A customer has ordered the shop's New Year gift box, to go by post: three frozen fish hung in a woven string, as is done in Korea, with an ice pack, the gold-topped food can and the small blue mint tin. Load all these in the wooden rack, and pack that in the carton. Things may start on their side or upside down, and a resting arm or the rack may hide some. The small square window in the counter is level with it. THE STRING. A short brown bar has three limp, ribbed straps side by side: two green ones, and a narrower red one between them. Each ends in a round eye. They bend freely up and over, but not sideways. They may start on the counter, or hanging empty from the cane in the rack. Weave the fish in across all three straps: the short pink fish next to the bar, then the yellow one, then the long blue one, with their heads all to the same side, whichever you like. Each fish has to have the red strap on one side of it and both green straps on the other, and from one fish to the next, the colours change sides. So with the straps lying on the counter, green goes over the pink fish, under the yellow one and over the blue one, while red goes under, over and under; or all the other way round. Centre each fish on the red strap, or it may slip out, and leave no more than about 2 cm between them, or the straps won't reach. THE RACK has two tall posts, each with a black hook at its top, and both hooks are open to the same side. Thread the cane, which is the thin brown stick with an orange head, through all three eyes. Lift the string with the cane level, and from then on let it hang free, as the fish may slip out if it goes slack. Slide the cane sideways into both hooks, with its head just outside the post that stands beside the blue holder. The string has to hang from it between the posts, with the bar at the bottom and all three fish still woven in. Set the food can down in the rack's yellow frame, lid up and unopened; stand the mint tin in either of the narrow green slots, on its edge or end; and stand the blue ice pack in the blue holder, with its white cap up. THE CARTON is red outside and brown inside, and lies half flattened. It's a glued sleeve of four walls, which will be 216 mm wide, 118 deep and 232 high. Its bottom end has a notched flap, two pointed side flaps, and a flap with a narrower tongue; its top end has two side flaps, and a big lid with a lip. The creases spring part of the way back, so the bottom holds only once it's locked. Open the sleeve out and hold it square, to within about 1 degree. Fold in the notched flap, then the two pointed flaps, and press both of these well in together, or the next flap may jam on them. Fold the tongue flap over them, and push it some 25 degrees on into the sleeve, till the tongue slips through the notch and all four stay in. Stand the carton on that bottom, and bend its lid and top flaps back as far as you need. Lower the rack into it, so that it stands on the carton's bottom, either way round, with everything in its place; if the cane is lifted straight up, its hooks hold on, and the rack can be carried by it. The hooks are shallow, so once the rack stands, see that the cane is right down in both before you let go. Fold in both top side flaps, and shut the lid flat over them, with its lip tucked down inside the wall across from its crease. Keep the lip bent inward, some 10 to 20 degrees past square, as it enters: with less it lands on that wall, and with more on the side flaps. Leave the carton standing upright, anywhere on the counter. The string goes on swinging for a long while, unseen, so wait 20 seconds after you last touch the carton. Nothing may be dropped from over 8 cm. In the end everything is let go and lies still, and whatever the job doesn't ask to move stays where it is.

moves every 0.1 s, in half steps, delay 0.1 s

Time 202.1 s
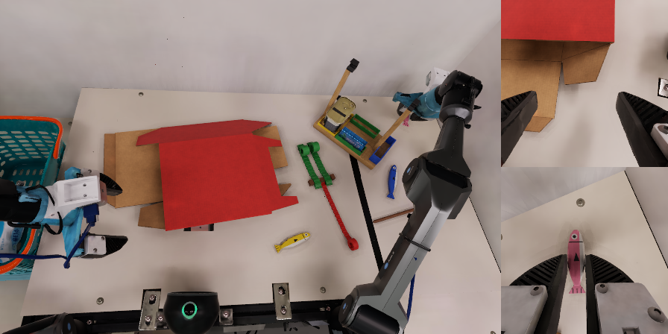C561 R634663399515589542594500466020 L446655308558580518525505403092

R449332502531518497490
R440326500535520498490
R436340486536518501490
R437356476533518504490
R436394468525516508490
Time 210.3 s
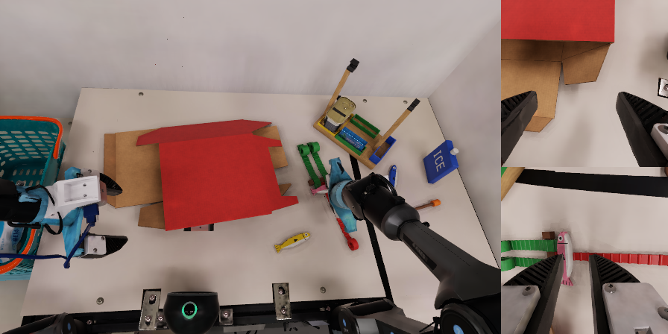C561 R567667330512591540525536410030 L446655308558580518525505403092

R488444477507454495500
R496466468503434487500
R505480453498426483500
R509492442497424479500
R508496440497422479500
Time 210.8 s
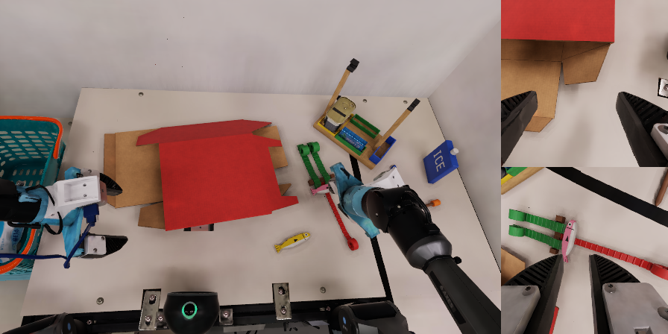C561 R567658324502590544557535426030 L446655308558580518525505403092

R507498441498422480500
R509498442498420480500
R507500444499420479500
R507504444501418477500
R510508444501416477500
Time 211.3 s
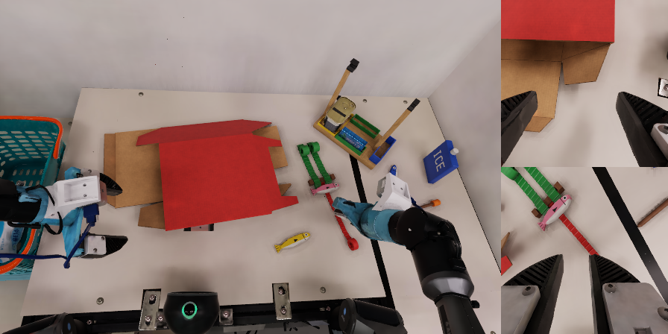C561 R571658312493591540592521467030 L446655308558580518525505403092

R513510443502414476500
R514510452502420476500
R516508459504428477500
R516504474505448481500
R513500485506464487500
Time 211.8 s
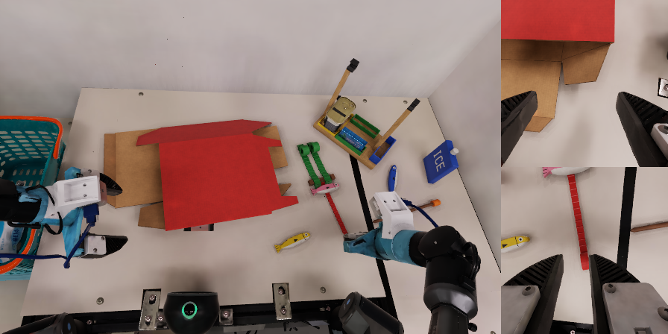C561 R576661302489593534598504520030 L446655308558580518525505403092

R504498495505482494500
R497496500504492498500
R493496502
R492496504
R492496504
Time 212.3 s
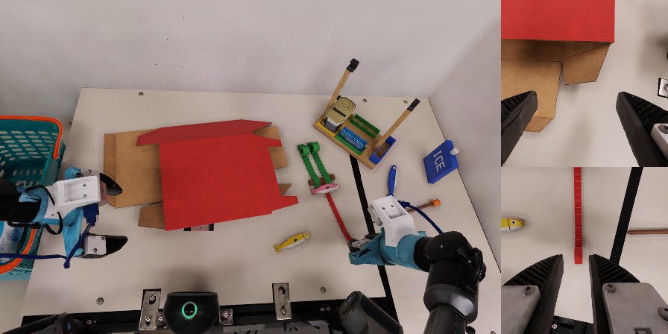C561 R577661300490594534595499531030 L446655308558580518525505403092

R493496505
R495496503
R495496503
R492496504
R493494505
R493494505
R493494505
R493494505
R504506517508502499500
R514516527512506495500
R514538527511504496500
R511552525507504498500
R495552509500498503500
R484544497496496507500
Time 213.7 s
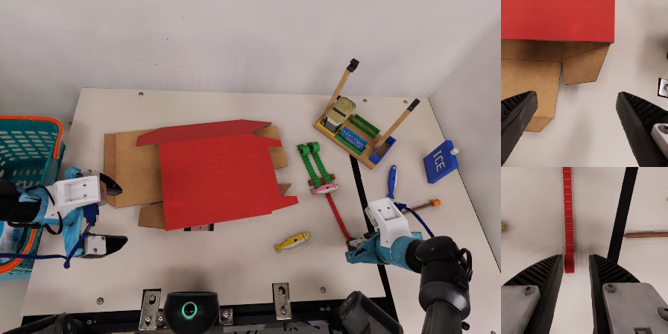C561 R579668303493592538596495529030 L446655308558580518525505403092

R487530494496496505500
R490512500
R496502505
R495498506
R495498506
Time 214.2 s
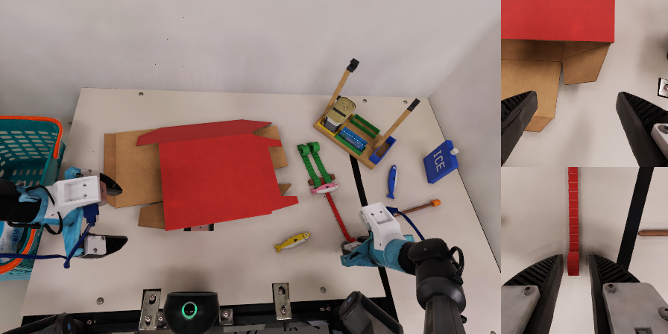C561 R578672302491593536595498531030 L446655308558580518525505403092

R496500505
R496498505
R496498505
R496498505
R496498505
R496498505
R496498505
R496498505
R496498505502502504476
R496500505502500504476
